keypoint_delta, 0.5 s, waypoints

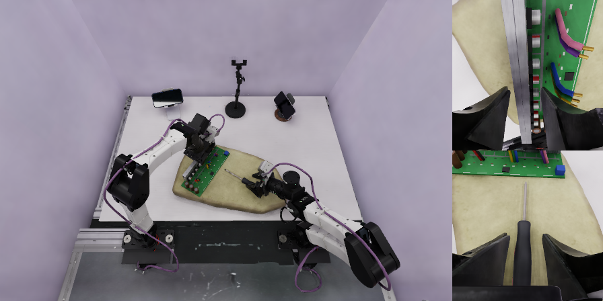R 107 874 372, -81 29 51, 52 -2 85, 46. L -116 868 467, 16 96 24, 83 0 -55, 42. Camera 970, 0 86 51, 100 0 0

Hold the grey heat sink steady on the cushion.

R501433496502506498503509498 L494462491504500499496500503
